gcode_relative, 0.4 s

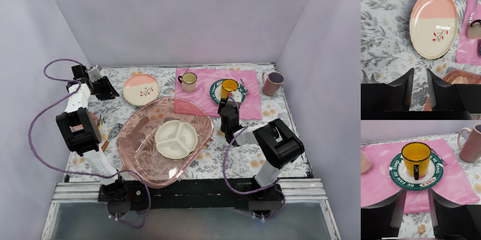R 409 -207 101, 97 -21 -15, -22 -98 1, 42. L 454 366 133, 60 -34 -72, 8 -87 48, 26. Camera -183 16 952, 51 2 -86, 0 -100 -3

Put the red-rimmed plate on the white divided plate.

T1 G91 G1 X0.8 Y-0.1 Z1.1 A0.1 B-0.3 C0.0 S42.4
T2 G91 G1 X43.1 Y22.6 Z-23.8 A-2.2 B0.0 C-1.2 S26.4
